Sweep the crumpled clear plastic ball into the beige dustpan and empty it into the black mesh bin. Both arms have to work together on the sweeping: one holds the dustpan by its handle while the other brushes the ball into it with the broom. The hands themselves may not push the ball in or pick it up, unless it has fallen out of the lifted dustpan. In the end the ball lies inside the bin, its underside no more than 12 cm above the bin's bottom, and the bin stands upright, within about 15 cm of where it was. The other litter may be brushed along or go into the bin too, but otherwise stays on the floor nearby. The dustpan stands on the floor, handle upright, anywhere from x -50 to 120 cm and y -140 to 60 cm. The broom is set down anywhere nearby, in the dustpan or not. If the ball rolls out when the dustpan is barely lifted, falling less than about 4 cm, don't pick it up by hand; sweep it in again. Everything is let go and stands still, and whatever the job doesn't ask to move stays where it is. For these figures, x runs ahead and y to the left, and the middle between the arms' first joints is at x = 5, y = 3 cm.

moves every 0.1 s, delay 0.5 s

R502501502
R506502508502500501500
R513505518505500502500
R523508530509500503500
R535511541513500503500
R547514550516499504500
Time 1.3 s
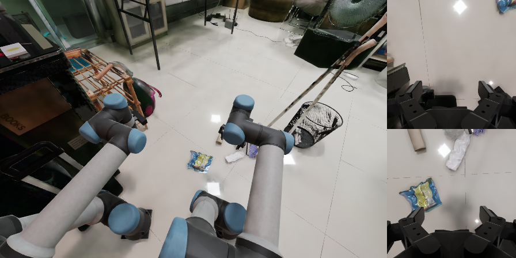C551 R554665359502600501574499433085 L427666361498600501573502432085

R561516556520499503500
R574516560523498502500
R588516560526497499500
R600515556528497496500
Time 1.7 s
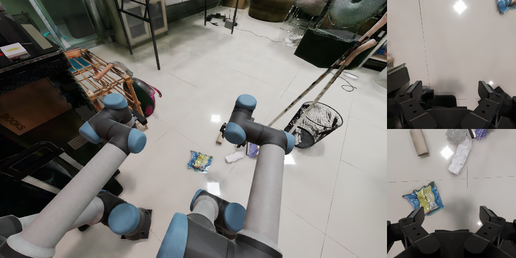C551 R558665364500600506574504433085 L427666361498600501573502432085

R611513550529496493500
R619510540530496489500
R624508528530495485500
R626505515529495482500
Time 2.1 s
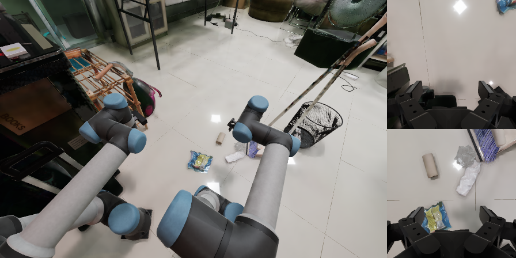C551 R572668378498597524575517436085 L427666361498600501573502432085

R625503502527495478500
R621500490525495475500
R615499479522495473500
R605498470520496472500
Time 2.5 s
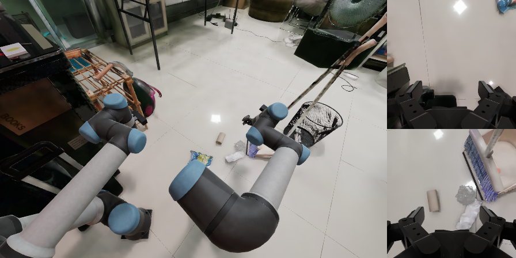C551 R599670392502588547578528444085 L427666361498600501573502432085

R594497463517496472500
R581497460514497473500
R568498459511498475500
R555499462508498479500
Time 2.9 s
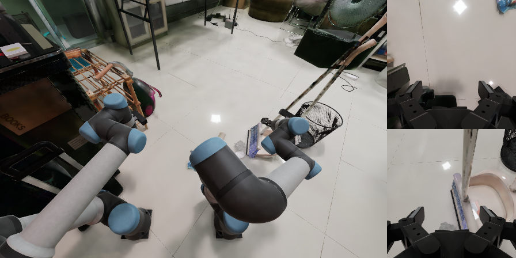C551 R629670393515573567585525454085 L427666361498600501573502432085

R542500467506499483500
R529501475504499488500
R517502483502500492500
R509503490501500496500
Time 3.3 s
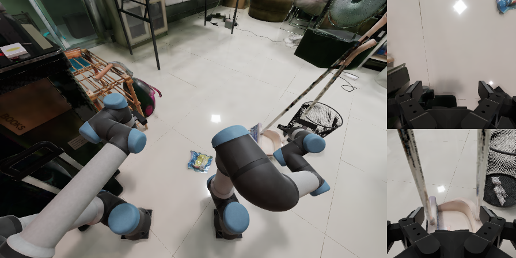C551 R652668386528557577591511460085 L427666361498600501573502432085

R504503494
R501504497
R500504498
R499504498
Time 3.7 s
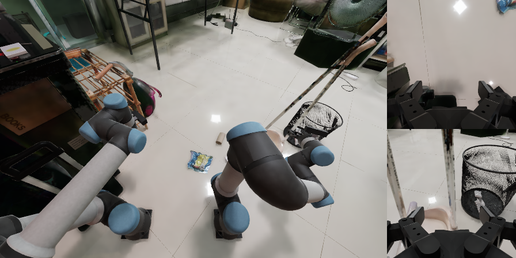C551 R662667379534549580592500461085 L427666361498600501573502432085

R499504499
R499503499
R500502499
hold
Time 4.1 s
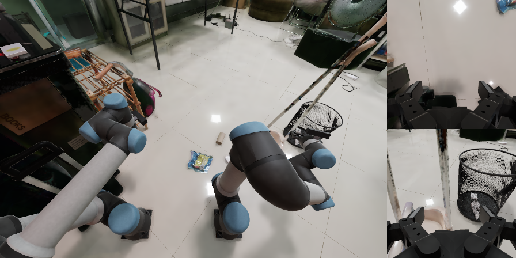C551 R663667378535548581592498461085 L427666361498600501573502432085

hold
hold
hold
L505498505501501499500
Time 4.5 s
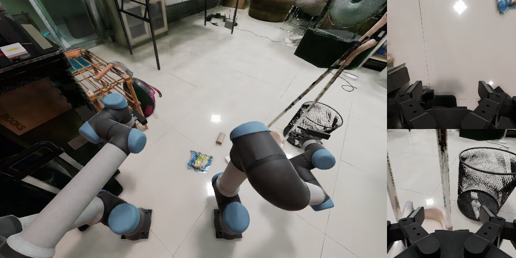C551 R663668377535548580592499461085 L427666361498600501573502432085

L519492518502502497500
L543484539505505494500
L574474564508508490500
L608465587511512485500
L594471574510510487500
L621467585512513484500
L593476562509510487500
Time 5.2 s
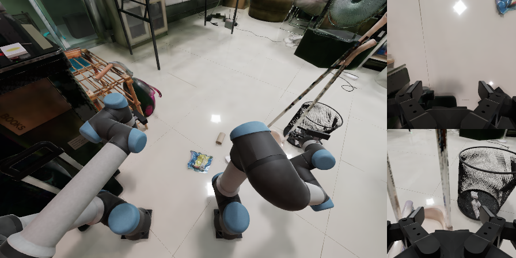C551 R663668377535548580592499461085 L429665364499600502572502431085

L627472575511514483500
L600479556508511487500
L639475568510515482500
L610481551508512486500
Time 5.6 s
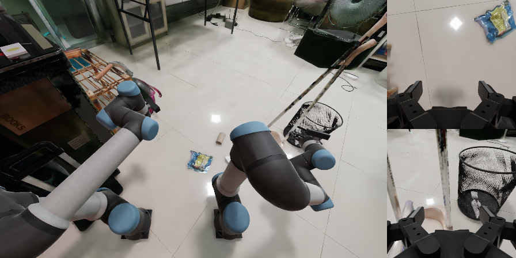C551 R663668377535548580592499461085 L451658382510599510567500425085

L651480559511516481500
L619486543508512486500
L659486545510517481500
L625491532508513485500
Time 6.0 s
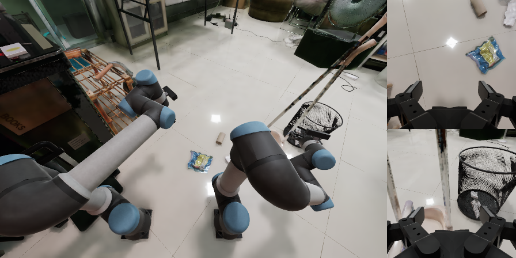C551 R663668377535548580592499461085 L477652399523596516559499419085

L662493530510518480500
L626496520507514485500
L659500513509518480500
L622501507507514485500
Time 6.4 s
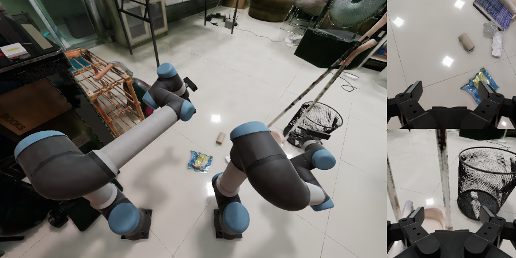C551 R663668377535548580592499461085 L508647413538590520549499413085

L651506497508518481500
L615506495506514486500
L638512484507517482500
L604510485505513486500
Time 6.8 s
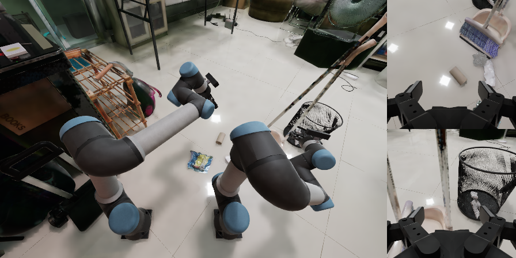C551 R663668377535548580592499461085 L542646420553582521537499407085

L620516474506516484500
L625520464506517483500
L600517468505514486500
L598519463505514486500
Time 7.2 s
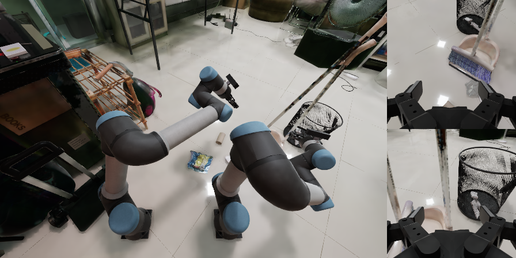C551 R663668377535548580592499461085 L574647421566573518525501403085

L583519464504513488500
L567516469503510490500
L547512477502508493500
L529508485501505495500
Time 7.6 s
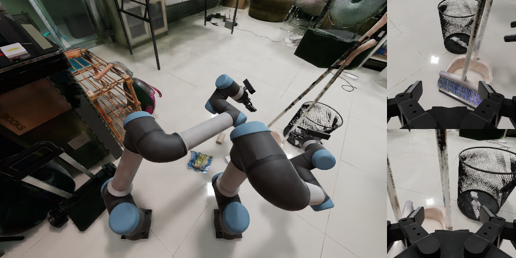C551 R663668377535548580592499461085 L603650416577563512512503401085

L516505491501503497500
L508503495
L505502497
L503501498
